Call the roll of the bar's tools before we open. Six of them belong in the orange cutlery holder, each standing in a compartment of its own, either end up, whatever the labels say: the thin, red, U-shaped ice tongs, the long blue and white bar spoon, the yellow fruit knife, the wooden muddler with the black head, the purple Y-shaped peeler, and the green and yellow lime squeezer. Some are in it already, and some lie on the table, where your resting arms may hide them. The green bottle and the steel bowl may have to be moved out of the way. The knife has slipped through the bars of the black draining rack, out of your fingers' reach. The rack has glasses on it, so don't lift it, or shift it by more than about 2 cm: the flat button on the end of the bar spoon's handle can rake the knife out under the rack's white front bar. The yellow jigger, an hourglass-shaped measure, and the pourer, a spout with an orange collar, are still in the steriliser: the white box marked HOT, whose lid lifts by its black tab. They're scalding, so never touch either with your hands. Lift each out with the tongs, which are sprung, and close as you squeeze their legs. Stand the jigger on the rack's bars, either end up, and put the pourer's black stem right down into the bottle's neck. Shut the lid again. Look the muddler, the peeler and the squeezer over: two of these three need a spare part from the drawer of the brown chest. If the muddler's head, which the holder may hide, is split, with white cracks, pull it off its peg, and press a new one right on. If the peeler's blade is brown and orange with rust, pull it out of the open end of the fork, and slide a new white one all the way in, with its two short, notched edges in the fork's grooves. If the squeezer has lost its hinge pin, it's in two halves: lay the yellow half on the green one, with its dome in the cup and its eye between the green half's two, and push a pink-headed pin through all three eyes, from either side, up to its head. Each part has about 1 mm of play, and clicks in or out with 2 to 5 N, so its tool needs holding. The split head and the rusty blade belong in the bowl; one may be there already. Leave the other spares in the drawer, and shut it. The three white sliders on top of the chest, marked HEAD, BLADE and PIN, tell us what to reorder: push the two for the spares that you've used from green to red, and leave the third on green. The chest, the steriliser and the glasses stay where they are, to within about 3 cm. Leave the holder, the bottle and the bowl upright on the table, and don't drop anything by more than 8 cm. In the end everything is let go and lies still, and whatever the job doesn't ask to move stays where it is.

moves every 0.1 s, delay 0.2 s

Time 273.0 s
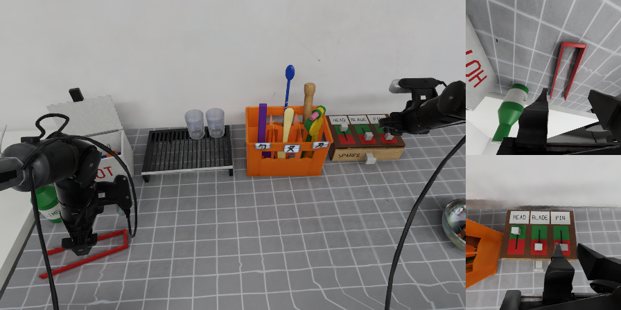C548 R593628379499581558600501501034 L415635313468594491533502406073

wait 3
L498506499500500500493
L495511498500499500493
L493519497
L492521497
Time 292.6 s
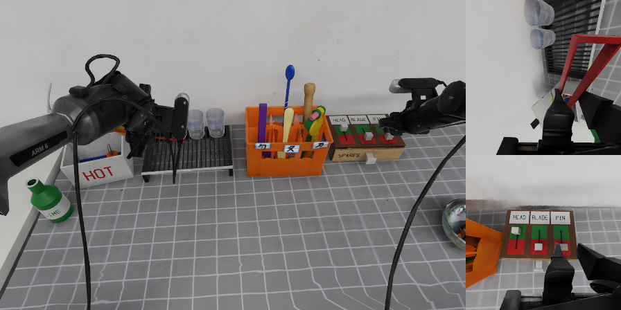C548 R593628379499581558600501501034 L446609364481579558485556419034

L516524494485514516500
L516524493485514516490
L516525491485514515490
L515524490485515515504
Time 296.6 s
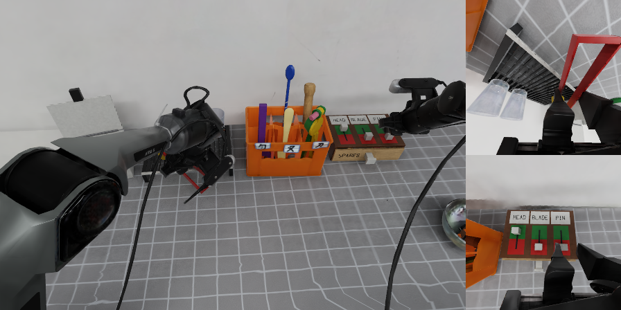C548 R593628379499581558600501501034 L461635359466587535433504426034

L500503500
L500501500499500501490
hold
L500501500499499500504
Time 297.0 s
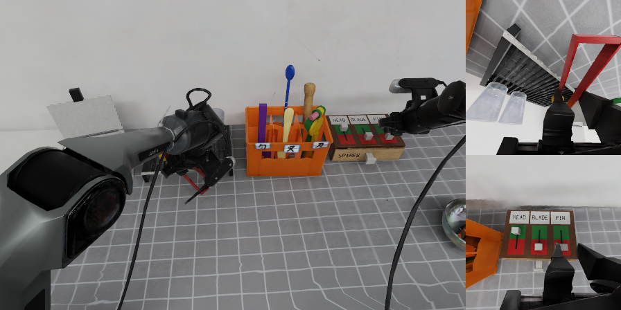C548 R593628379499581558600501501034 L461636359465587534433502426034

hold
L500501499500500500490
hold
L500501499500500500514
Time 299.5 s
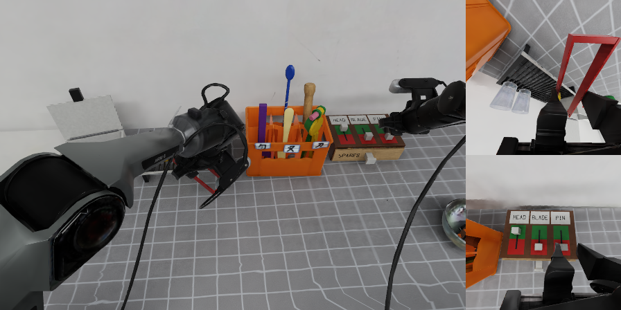C548 R593628379499581558600501501034 L469627353466587535434504425045

L495483517511487484500
L496484519512487482500
L495484518512487482500
L494484518512488482500
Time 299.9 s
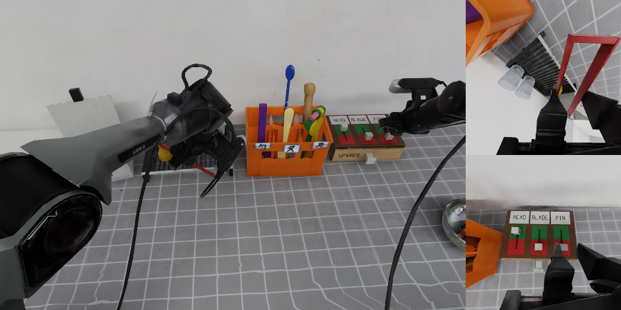C548 R593628379499581558600501501034 L468620357473587541444520419045

L494483518512488482500
L494482518512488481500
L493481517512487481500
L493480516512487481500
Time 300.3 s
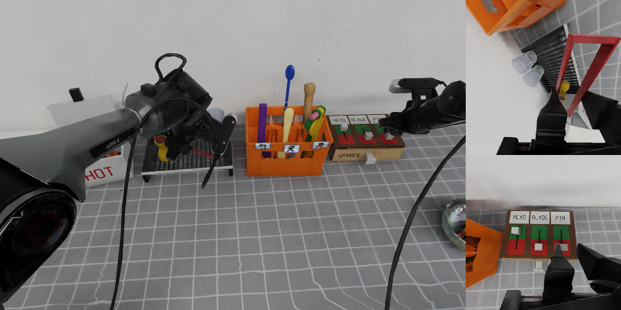C548 R593628379499581558600501501034 L466615362483585550461540417045

L492478516512488481500
L492476516512488481500
L490475515512488480500
L489473514512488480500
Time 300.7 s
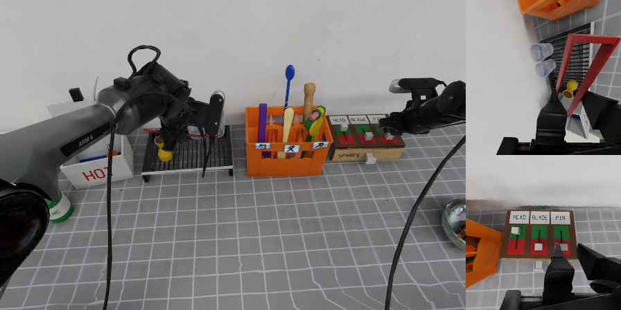C548 R593628379499581558600501501034 L463609368492580559481557420045

L487474513512489480500
L486474512512489480500
L485477511512488480500
L484478511512488479500
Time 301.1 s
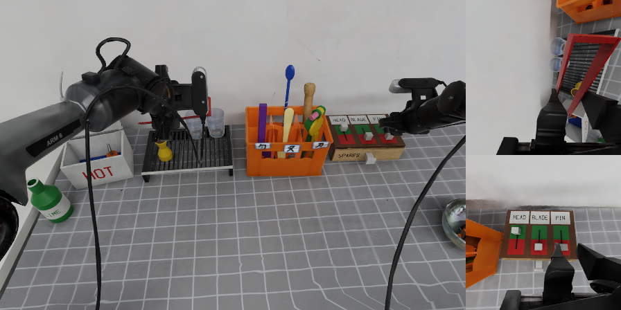C548 R593628379499581558600501501034 L459601372499574568503568427045

L483481510511488479500
L482483510511488479500
L482485509510488479500
L481487509510488478500
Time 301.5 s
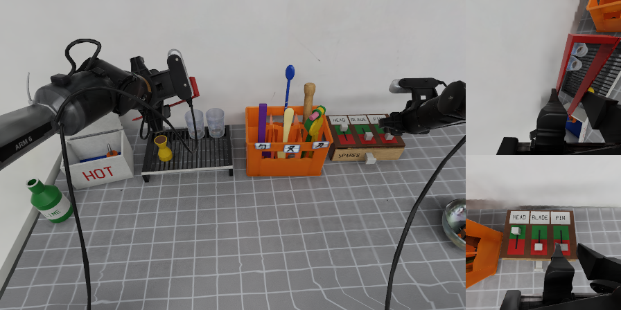C548 R593628379499581558600501501034 L454596374503565576526573436045

L480489508510487478500
L479490508509487478500
L478493507509487478500
L477494507509488479500
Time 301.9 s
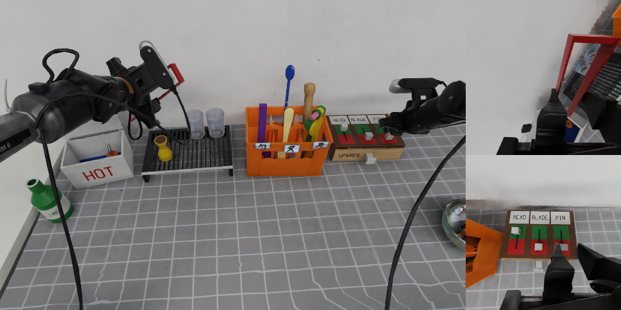C548 R593628379499581558600501501034 L447594376506557582550569448045

L477496506508487478500
L476498506508487478500
L475500505508487478500
L474502505507487478500
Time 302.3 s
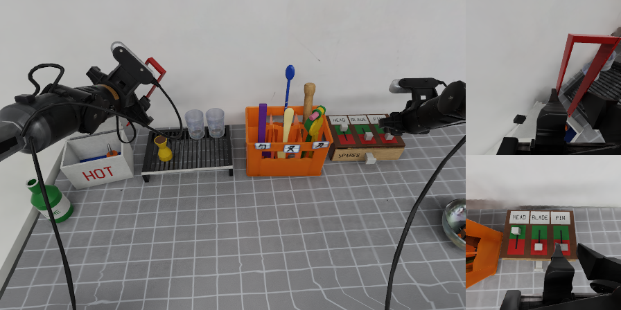C548 R593628379499581558600501501034 L440595377505551586570559461045

L473504503507487478500
L472506501507487478500
L471508498507487479500
L470508497507487480500
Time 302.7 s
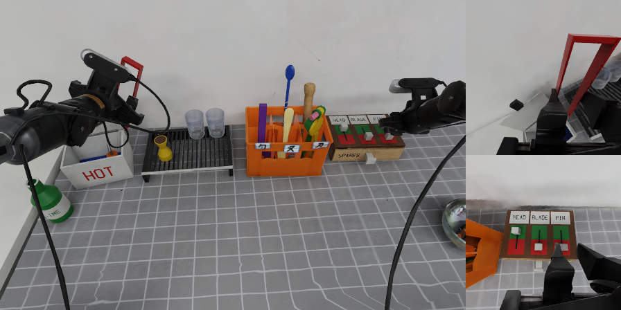C548 R593628379499581558600501501034 L432596377503545589587543476045

L470507496508487480500
L472505496508488481500
L478503497507490485500
L481502498506492488500
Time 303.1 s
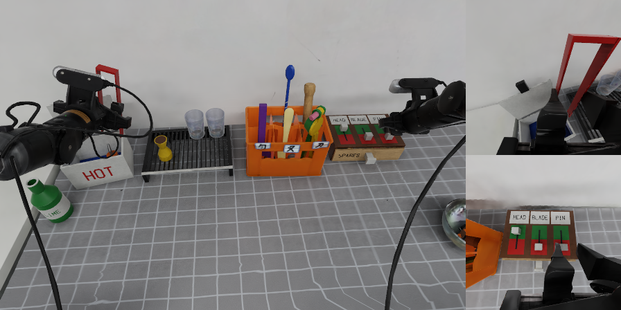C548 R593628379499581558600501501034 L423600375499539592596525490045

L483501498505493490500
L484501498504493490500
L486501499504494492500
L487500499504495493500
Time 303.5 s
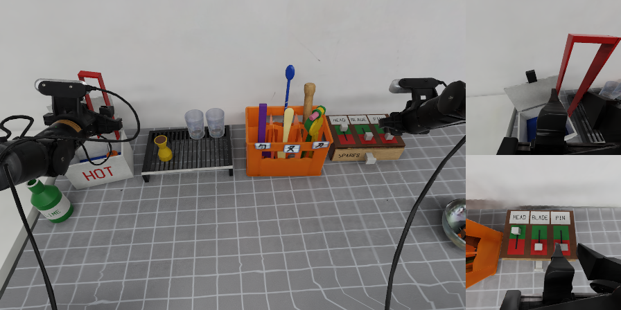C548 R593628379499581558600501501034 L418601373496536593599513499045

L490499500504496494500
L490500500504496494500
L489500500504496495500
L489500500503496495500
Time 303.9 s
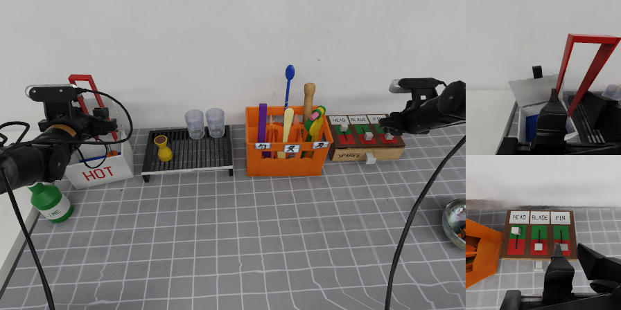C548 R593628379499581558600501501034 L416602372494534594600507504045

L491500501502496496500
L494499501502497497500
L495499502502498498500
L496499502
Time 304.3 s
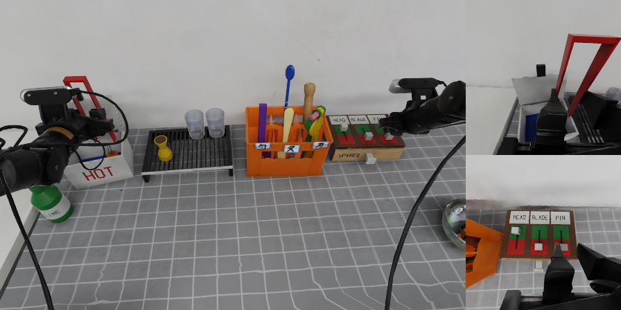C548 R593628379499581558600501501034 L414602372493533594600503506045

L496499502
L496499502
L497499501
L498499501
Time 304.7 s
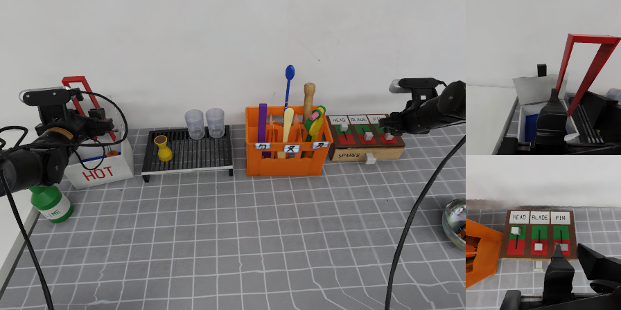C548 R593628379499581558600501501034 L414602372492532594600502507045

hold
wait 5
L499504501500500501500
L499508501
L499516501
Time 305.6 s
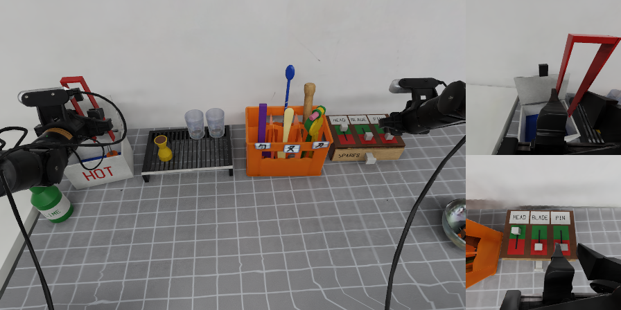C548 R593628379499581558600501501034 L413602372492532594600501508045

L499521500
L500526498
L500526498
L500519498499500502500
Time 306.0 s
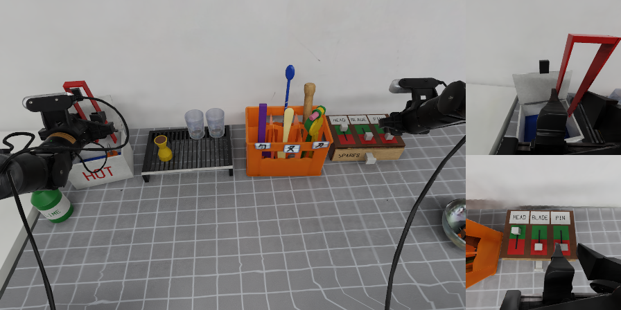C548 R593628379499581558600501501034 L412606373492531595600501508045

L500516498
L500514498
L501514498
L502514497
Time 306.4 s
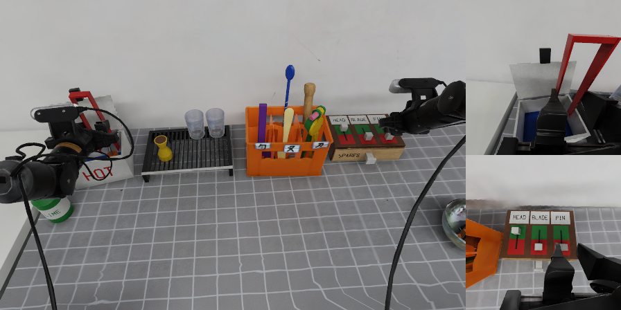C548 R593628379499581558600501501034 L412612373491531595600501509045

L501511497
L501510497
L502510498
L501512498
